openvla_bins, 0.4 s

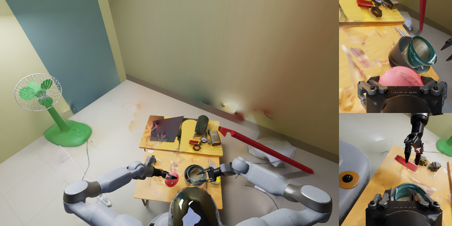R 193 428 1181, -73 44 52, -17 -86 48, 39. L 26 438 1255, 78 33 53, 55 5 -83, 97. Camera 1321, -3 -70 -72

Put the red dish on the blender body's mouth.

111 125 120 108 95 188 99 147 100 117 82 153 46 138
